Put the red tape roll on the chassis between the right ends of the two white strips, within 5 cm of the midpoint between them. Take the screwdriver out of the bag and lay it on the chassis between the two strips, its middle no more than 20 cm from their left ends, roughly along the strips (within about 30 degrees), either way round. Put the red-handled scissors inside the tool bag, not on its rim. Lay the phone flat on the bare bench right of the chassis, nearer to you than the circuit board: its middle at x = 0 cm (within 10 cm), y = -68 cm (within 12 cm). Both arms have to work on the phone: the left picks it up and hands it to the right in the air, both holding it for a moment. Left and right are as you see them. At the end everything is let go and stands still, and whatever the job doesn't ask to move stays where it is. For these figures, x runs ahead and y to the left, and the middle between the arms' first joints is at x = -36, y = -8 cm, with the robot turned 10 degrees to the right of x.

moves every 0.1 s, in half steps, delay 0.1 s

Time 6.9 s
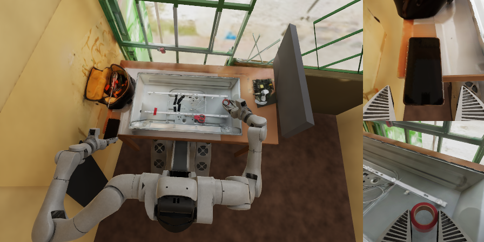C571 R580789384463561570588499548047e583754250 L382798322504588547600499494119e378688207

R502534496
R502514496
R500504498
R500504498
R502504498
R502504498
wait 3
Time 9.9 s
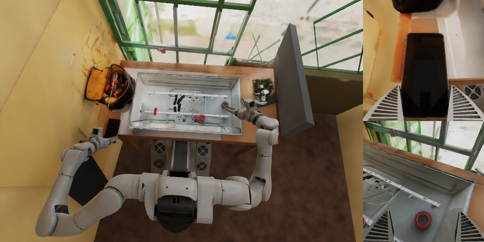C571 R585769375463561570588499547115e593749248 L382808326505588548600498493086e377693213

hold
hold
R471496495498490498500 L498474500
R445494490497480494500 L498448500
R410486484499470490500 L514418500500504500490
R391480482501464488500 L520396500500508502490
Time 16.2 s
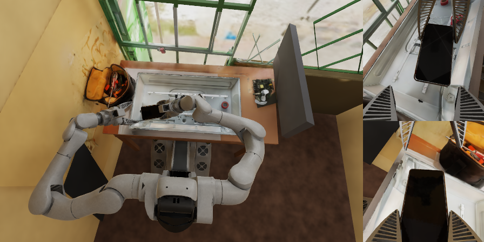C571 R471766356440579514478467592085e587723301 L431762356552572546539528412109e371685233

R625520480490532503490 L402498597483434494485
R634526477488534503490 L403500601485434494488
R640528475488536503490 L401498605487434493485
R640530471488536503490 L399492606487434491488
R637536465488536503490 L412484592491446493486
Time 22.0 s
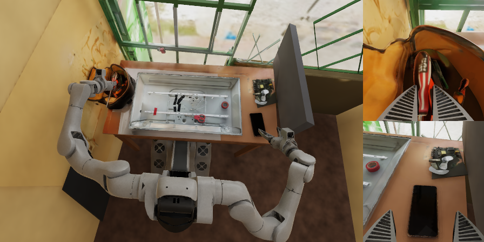C571 R639775333488568572599500516107e601735210 L384781417503580560600498498025e379692286

L516382498500506500490
L563412489502528502490
L608456478502546500490
L622490471502552502490
L624494476504554502490
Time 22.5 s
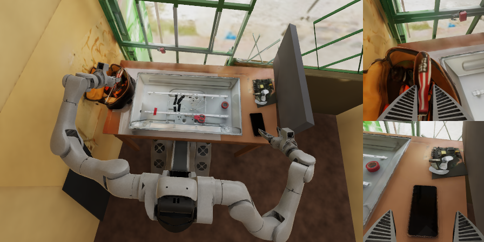C571 R639775332488568572599500516107e601735210 L401764413517580557597497475025e378685286

L628502476502554500490
L628498478502554500490
L633496479504554500490
L638494479504556500490
L638498477502556498490
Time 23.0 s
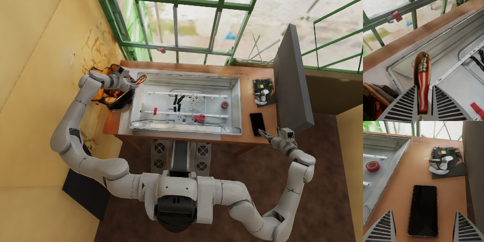C571 R639775332488568572599500516107e601735210 L434767404542580542573497432025e380683290

L640496478504556498490
L637496481504556498490
L638498479502556498490e550520567
L637506481504554498490e560520570
L640522473502554498490
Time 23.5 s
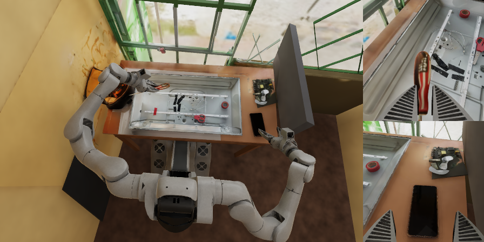C571 R639775332488568572599500516107e601735210 L468770397558580517532497405025e389687303

L603558483502540500490
L572592492502526500490
L534614494500514500490
L514616496
L504590498
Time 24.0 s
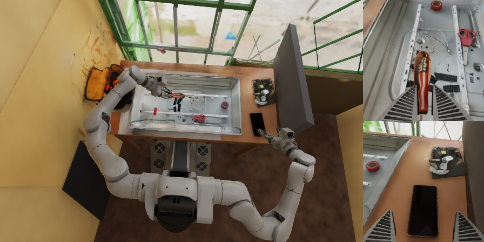C571 R639775332488568572599500516107e601735210 L487789393561580502506498400025e403694315

L504564496
L502532498e509500505
L500514498e502492504
L497492508
L496496504
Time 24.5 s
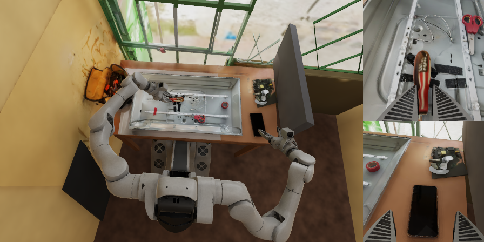C571 R639775332488568572599500516107e601735210 L488800392560580502506498400025e406698316

hold
hold
hold
L500498502500500500526
L500498502500500500526
L500500500500500500523
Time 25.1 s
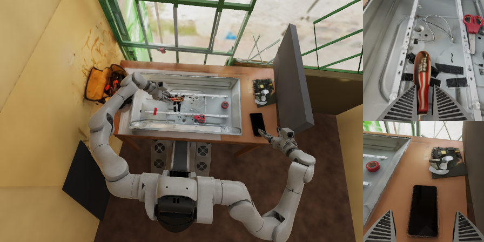C571 R639775332488568572599500516107e601735210 L487800393560580502506498400026e406698316

L502500498500500500505
L494474499
L484448500
L493432489500486502505e451458475
L509428473500472504505e438460463
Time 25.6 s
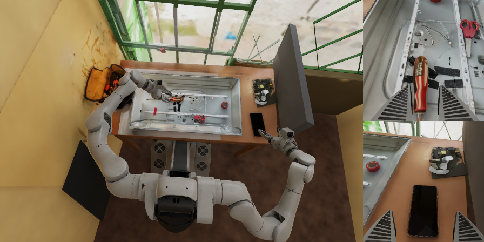C571 R639775332488568572599500516107e601735210 L487793392561579503508498400050e403696314

L527458457499460508510
L546492445499452510508
L553518430495454513511
L552522426493458513507
L545522437493472509507
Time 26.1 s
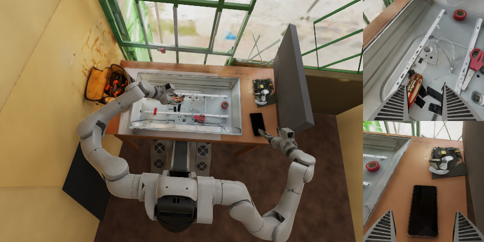C571 R639775332488568572599500516107e601735210 L497783385551582527545501411064e396697308

L538526443492482505500
L533520456494484503505e521512512
L524506477498484504500e520500516
L521496492500480504505
L529498485500480504500
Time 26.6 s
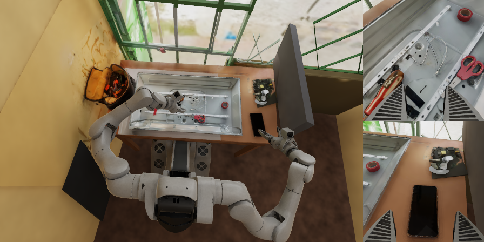C571 R639775332488568572599500516107e601735210 L505785375542585532562499421071e403706310

L535508468496478504506e530506519
L540506465496474504505e522458534
L533488488502474502506
L527476503504476502500
L527470505504474502506e547328559
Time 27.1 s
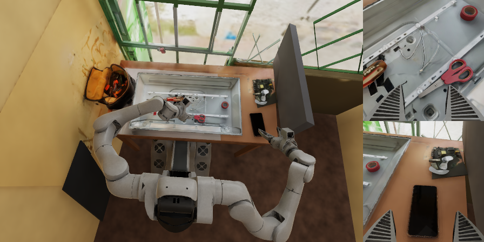C571 R639775332488568572599500516107e601735210 L514791363532588535576499435079e412699317

L536458514508470501505
L555452506508466501508e627324542
L566456493506464501506
L583472487506458501511
L589500472502452504509e714420474
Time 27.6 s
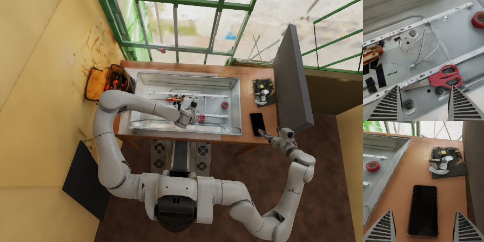C571 R639775332488568572599500516107e601735210 L522789357516590540592500462090e436665327

L569520488502468504506e658468473
L545530509504488502500
L515524506
L506512497
L500504498
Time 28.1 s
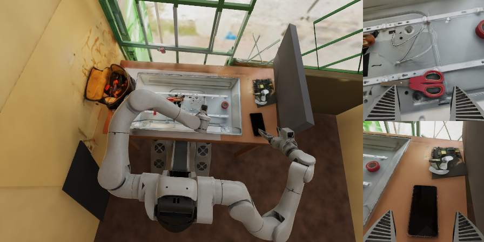C571 R639775332488568572599500516107e601735210 L533793356506590543598503481097e464659324

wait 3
L502518502500498500500
L507534505
L507538509
L507536511500500498500e524514495
L505524510e521504494
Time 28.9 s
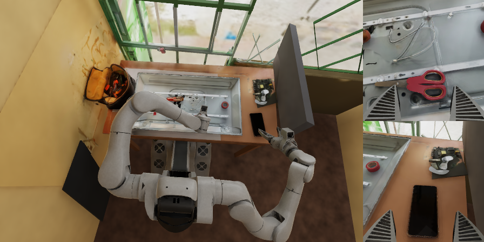C571 R639775332488568572599500516107e601735210 L533800357505590542598502483097e466663324

L505508510
L503502506502500500495
L500500502502500500495
L500500500500500500491
L500500500500500502491
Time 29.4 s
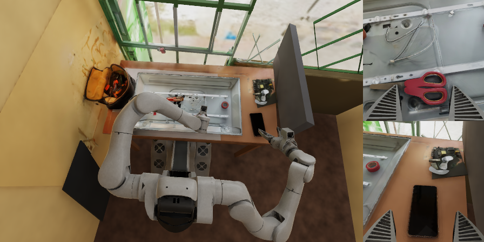C571 R639775332488568572599500516107e601735210 L534802358506590543599502483090e468663324

L500500500500500502491
L502500498500500500491
L500500498500500500491
L500500500500500500491
L500500500500500500491
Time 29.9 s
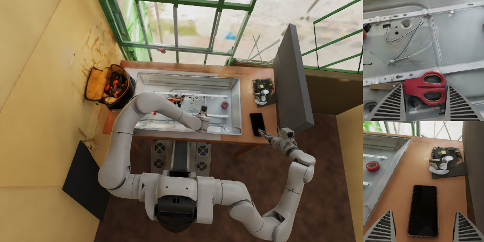C571 R639775332488568572599500516107e601735210 L534802358505590543599502483075e469663323

L500500500500500500495
L498472502500502500495
L496444502500506500495
L474410517500530500506
L453390527502554500500
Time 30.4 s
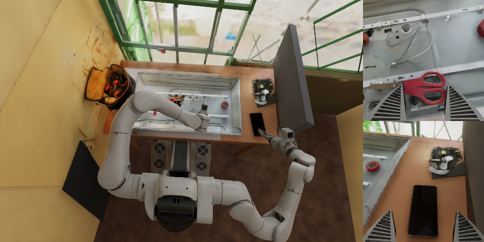C571 R639775332488568572599500516107e601735210 L534795357508591542597502477074e464657323

L422390543502556502500
L401400547500552502500
L383428549500536504500
L371452548500520504500e372476474
L370470545498514504500e377500475
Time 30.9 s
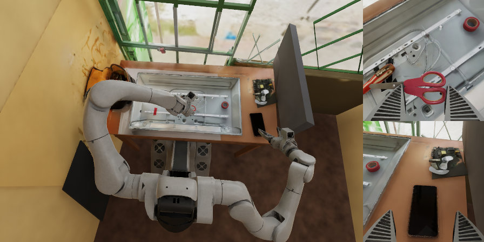C571 R639775332488568572599500516107e601735210 L513775367523591535579503439075e437636317

L364482541496510502500
L364484545496510504500
L366478547498510504500
L366478547498510504500e413518461
L366480545498510504500e415526463
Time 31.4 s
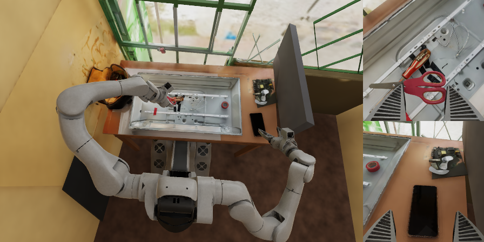C571 R639775332488568572599500516107e601735210 L483771376524593530571504430075e414636311

L359490538496508504500
L363488537496508502500
L368482543498508502500
L368480545500508504500
L373478548500510504500e468520481
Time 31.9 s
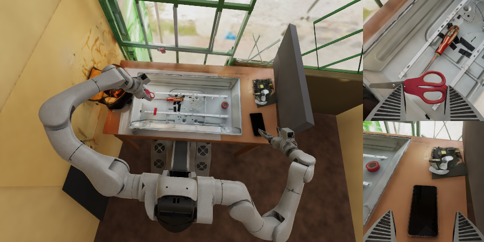C571 R639775332488568572599500516107e601735210 L446768386523594524562505422075e399640302

L375476548500512502500e475524489
L369492539498510502500
L372488542500510504500
L372484544500512504500
L372484542498512504500
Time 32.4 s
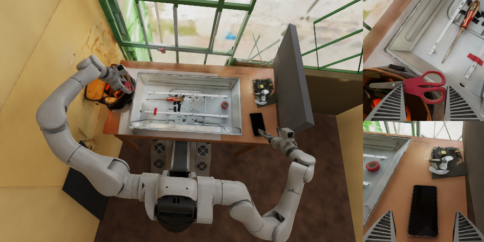C571 R639775332488568572599500516107e601735210 L413763397522595521553507415075e395645302

L386520541501510506500e519552546
L402554539501510506500e529576559
L445598514496506502500
L484616502
L504592498
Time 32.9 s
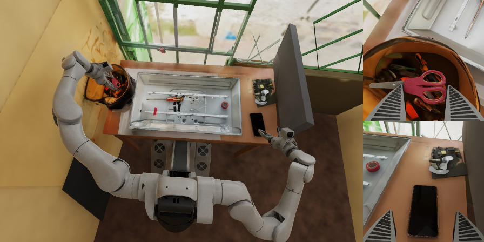C571 R639775332488568572599500516107e601735210 L391773406521596521547509412075e400657312

L504562498
L502528500
L502510500
hold
L502498504
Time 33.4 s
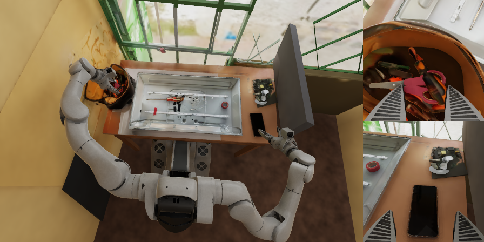C571 R639775332488568572599500516107e601735210 L391784406521596519546508412075e402664315

L502498504
L502498504
hold
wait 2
L500498500500500500514
L500498500500500500512
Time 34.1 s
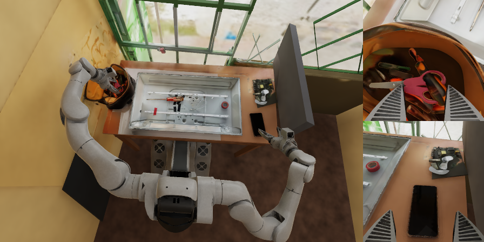C571 R639775332488568572599500516107e601735210 L392784406521596519546508412076e402664315

L500498500500500500508
hold
L496476496
L493454491
L487420489
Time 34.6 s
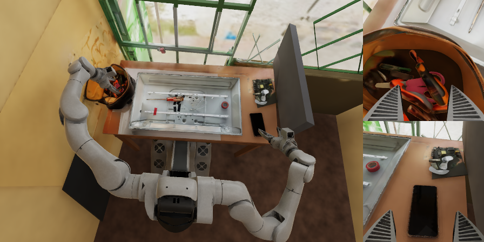C571 R639775332488568572599500516107e601735210 L392781406521596520546508411086e402662314

L485396490
L487388495
L490390497
L494416499
L494442501
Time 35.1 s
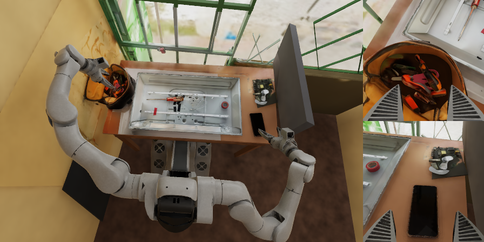C571 R639775332488568572599500516107e601735210 L390757404522596519546508411086e399651309

L494472499
L492490499
L494500497
L494502497
L494502497
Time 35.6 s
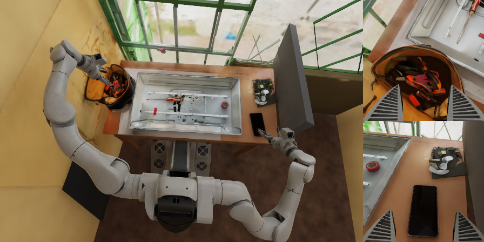C571 R639775332488568572599500516107e601735210 L390751404522596520546508412086e399648307

L494502497
L498502498
hold
hold
hold
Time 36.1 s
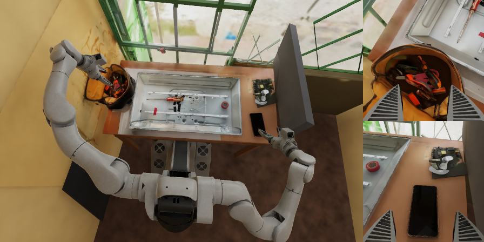C571 R639775332488568572599500516107e601735210 L390751404521596520546508412086e399648307

hold
hold
hold
hold
hold
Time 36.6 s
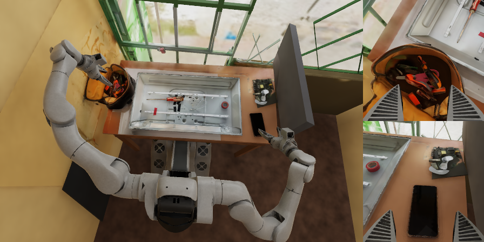C571 R639775332488568572599500516107e601735209 L390751404521596520546508412086e399648307

hold
hold
hold
hold
hold
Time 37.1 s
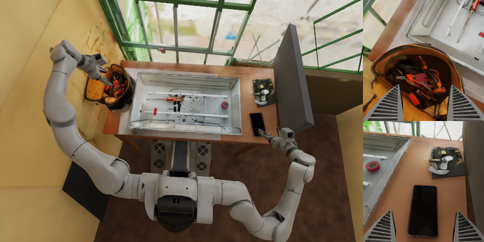C571 R639775332488568572599500516107e601735209 L390751404521596520546508412086e399648307

done
